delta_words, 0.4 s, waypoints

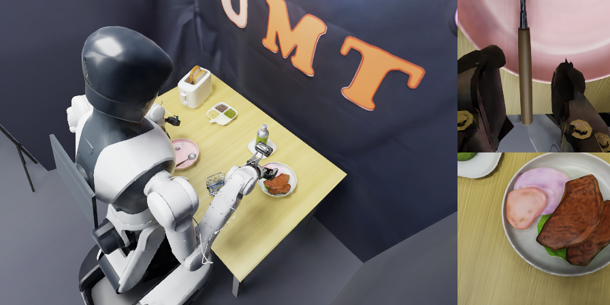R 166 1038 669, 49 57 66, 80 2 -60, 120. L -326 1166 872, 11 99 -9, 78 -14 -61, 26. Camera 1256, 0 81 58, 100 0 0

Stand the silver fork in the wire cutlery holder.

L right 4 down 56 near 3 tipnear 12 cw 3 tipleft 10
